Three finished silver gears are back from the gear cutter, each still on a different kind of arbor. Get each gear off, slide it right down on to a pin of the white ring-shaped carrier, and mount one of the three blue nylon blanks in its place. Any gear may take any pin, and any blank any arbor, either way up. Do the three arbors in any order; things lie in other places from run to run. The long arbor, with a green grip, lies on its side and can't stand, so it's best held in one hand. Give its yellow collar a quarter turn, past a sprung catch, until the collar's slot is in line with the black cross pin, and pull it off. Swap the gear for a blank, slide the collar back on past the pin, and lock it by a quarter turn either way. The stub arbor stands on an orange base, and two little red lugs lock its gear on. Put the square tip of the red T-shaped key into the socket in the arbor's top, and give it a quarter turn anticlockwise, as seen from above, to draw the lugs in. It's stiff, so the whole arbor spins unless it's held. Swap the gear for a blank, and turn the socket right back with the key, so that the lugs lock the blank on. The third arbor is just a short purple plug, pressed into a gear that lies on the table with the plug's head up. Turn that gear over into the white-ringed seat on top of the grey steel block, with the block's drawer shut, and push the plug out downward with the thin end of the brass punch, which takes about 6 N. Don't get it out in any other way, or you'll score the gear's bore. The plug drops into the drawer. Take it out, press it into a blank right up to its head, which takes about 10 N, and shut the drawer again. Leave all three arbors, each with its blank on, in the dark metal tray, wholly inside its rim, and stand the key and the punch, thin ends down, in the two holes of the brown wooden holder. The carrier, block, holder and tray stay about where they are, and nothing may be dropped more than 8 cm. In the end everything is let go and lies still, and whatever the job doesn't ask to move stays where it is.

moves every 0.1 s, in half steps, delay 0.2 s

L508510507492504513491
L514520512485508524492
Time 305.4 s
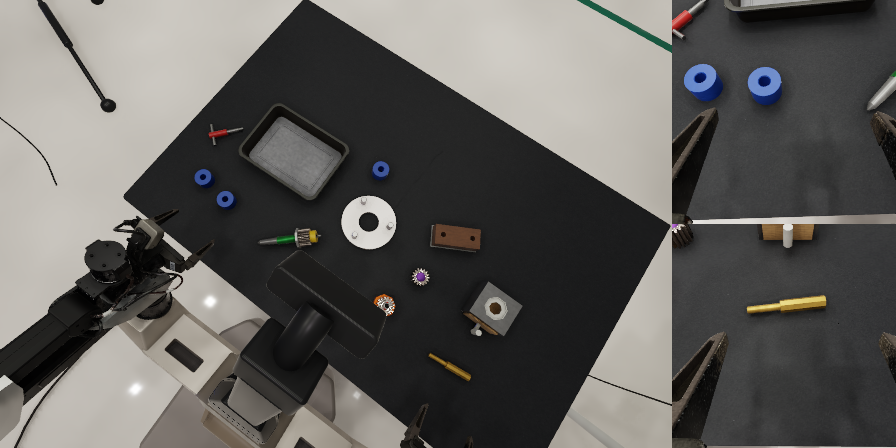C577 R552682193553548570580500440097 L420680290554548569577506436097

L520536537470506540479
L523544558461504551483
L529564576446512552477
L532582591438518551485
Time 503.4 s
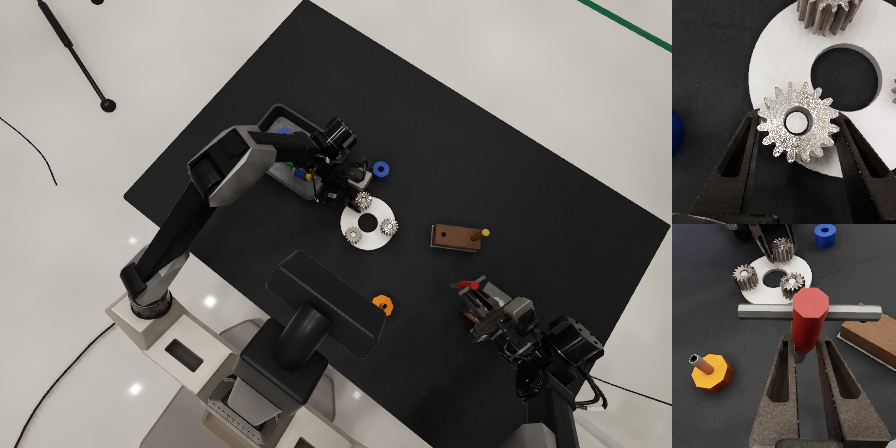C577 R559670258447535577584512553014 L516709311565564459447500415042

L501504502
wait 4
L501502502502500499514
L501502502502500499513
L500502500502500499512
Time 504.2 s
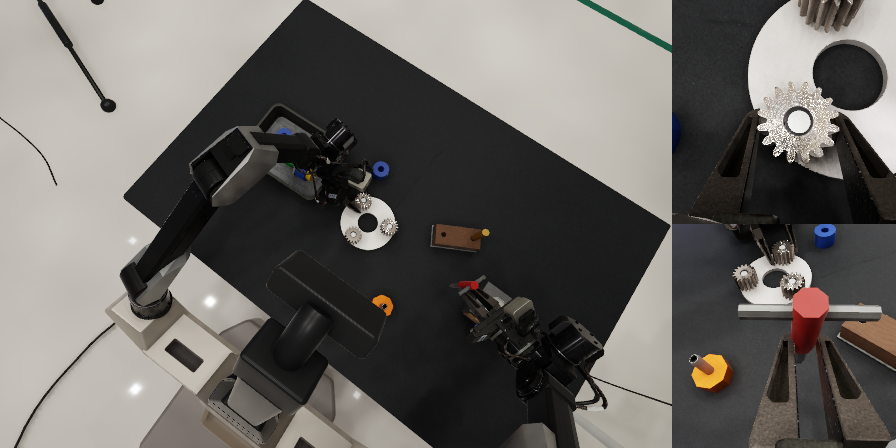C577 R559670258447535577584512553014 L516710311565564459447500415042

L498504497
hold
hold
hold
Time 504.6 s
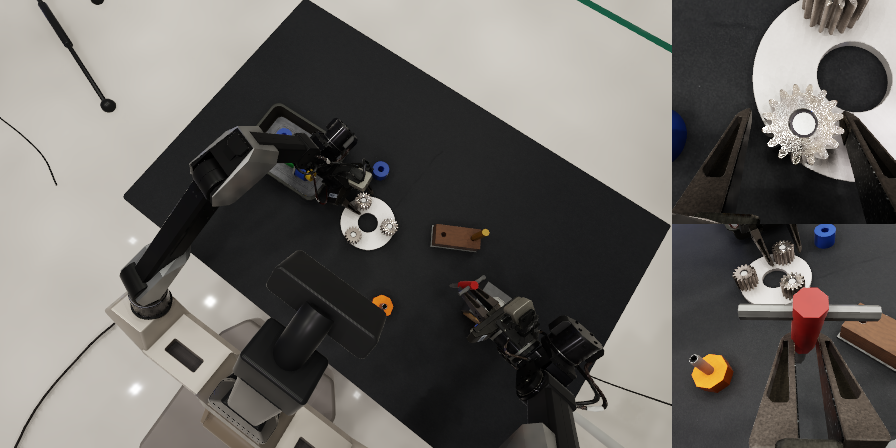C577 R559670258447535577584512553014 L517710311566563460447502415054

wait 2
L502478499
L504456499
L504446502502496499500
L508442507502494499500
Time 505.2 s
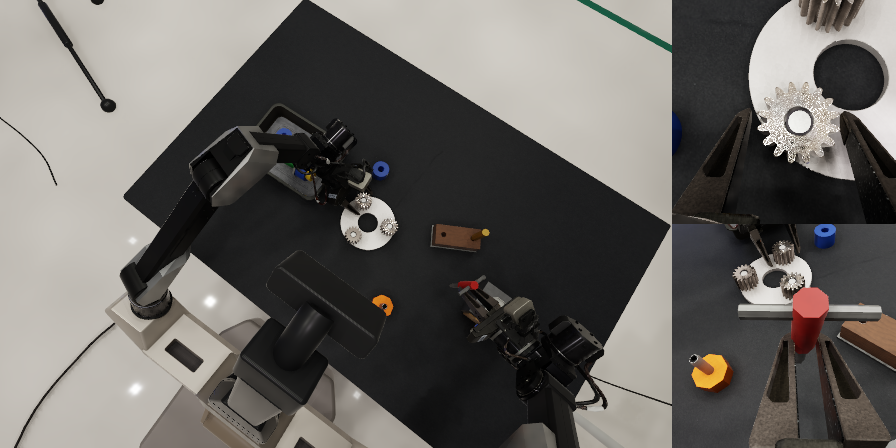C577 R559670258447535577584512553014 L516709311565564459447500415054

L509450516501480504505
L516456525500466507505
L532460546503444508500
L542468563503428510500
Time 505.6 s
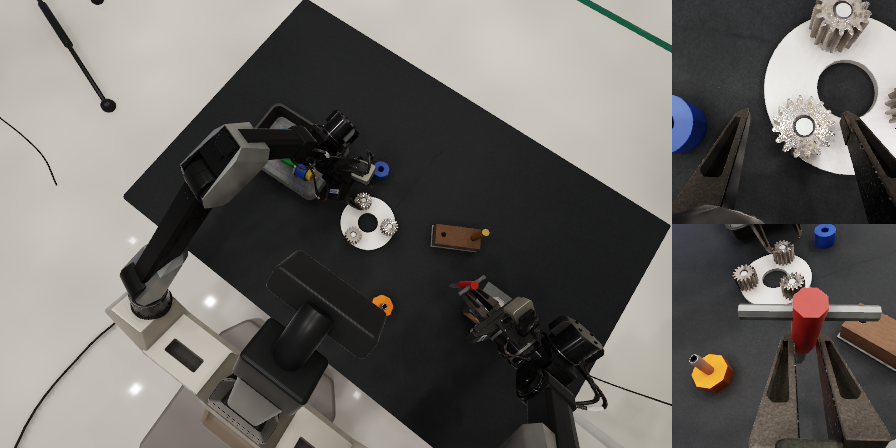C577 R559670258447535577584512553014 L517701313567566466456499410057

L543498565501424512500
L544526562502426513500
L530546550501440514500
L519554536497452512500
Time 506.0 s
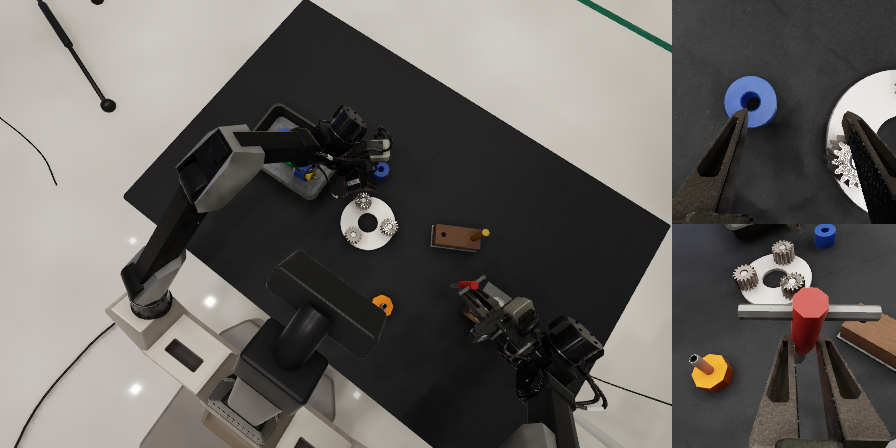C577 R559670258447535577584512553014 L524697327569572504506499400058

L509538518496474508500
L507518502500494503500
L502506496
hold
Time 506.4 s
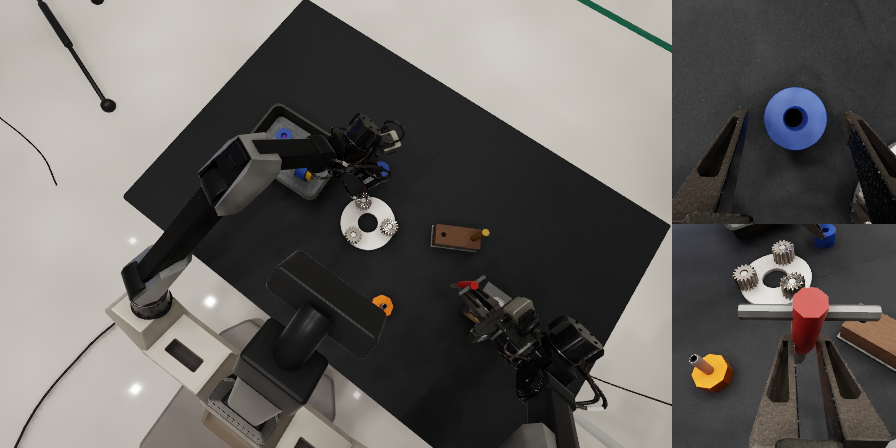C577 R559670258447535577584512553014 L527704334560577521533500406058

hold
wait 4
L497518502
L494538502500500503500
L494546502
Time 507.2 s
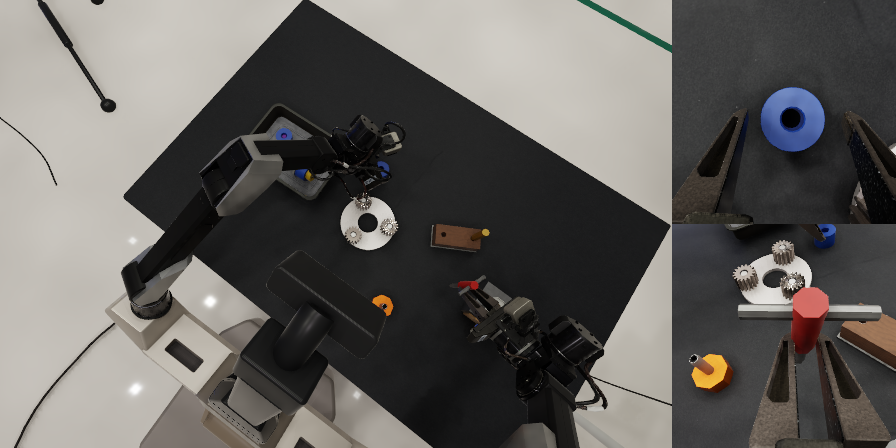C577 R559670258447535577584512553014 L528705333561577522533501406058

L497546502500500503500
L500532503
L500522503500500500500
L500510503
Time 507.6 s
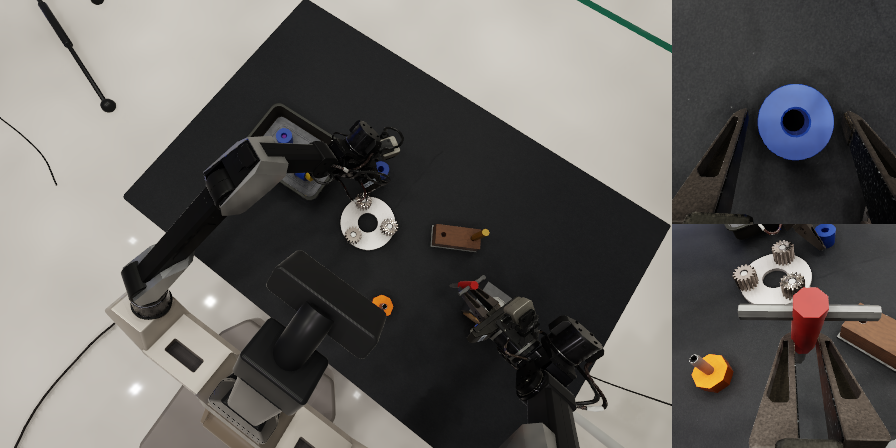C577 R559670258447535577584512553014 L528710334560577522534501406058

L498504504
L497500502500500500494
L500500503500500500494
L500500503500500500460
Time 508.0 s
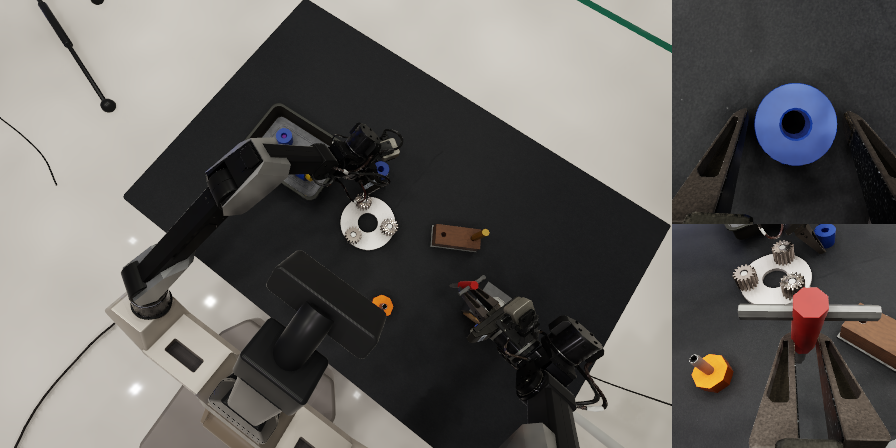C577 R559670258447535577584512553014 L528712334560576523534501406058

L500500503500500500460
L497500502500500500460
L498500501500500500460
L498500501500500500460
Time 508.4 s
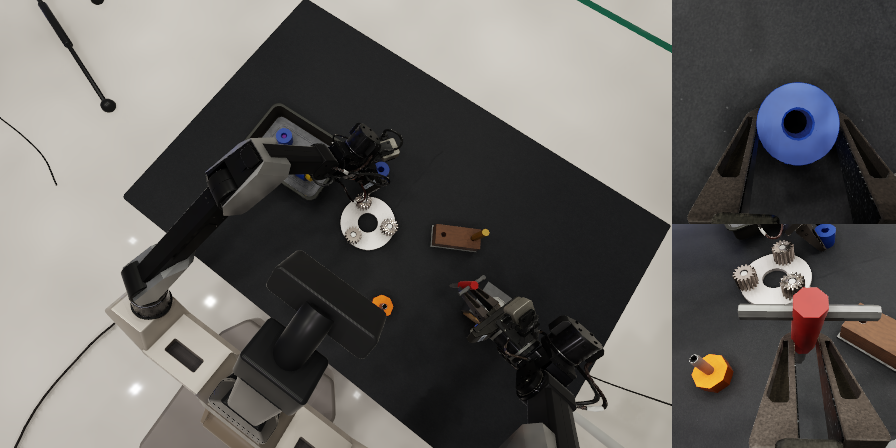C577 R559670258447535577584512553014 L528712334560577523534501406042

L501492502
L503484500500500497490
L501474502
L499464498
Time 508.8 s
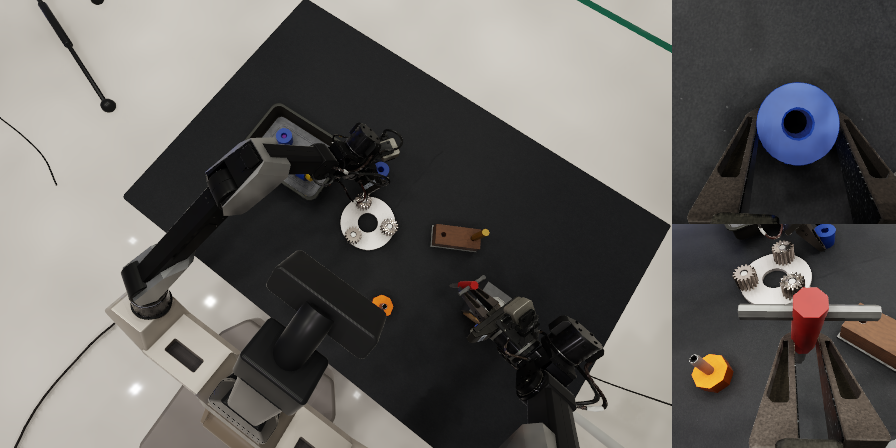C577 R559670258447535577584512553014 L528712334560577522534501406043

L500468500
L504476502
L504488499
L503494498
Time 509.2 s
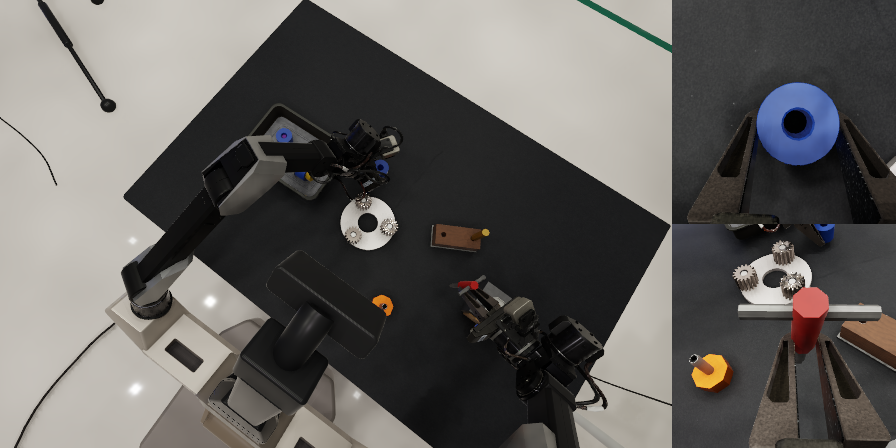C577 R559670258447535577584512553014 L527709334560577522534501406043

L503494498
L502494499
L500496500
hold
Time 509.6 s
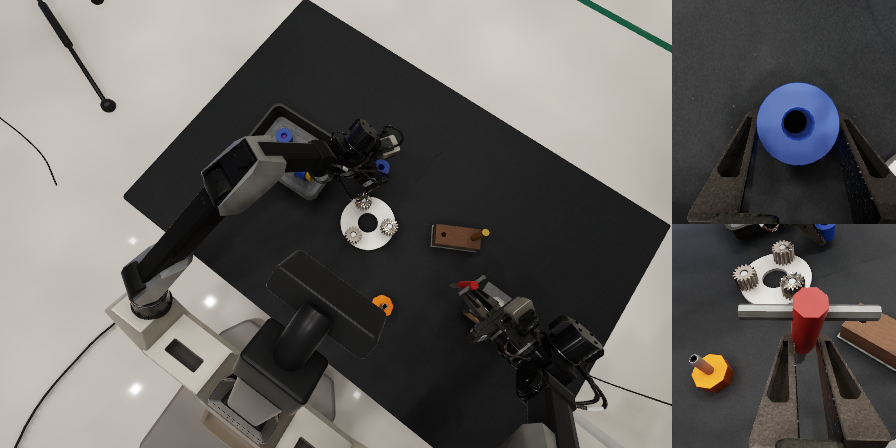C577 R559670258447535577584512553014 L527708334560577522533501406043

hold
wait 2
L502488479498502501490
L501474457
L502446419
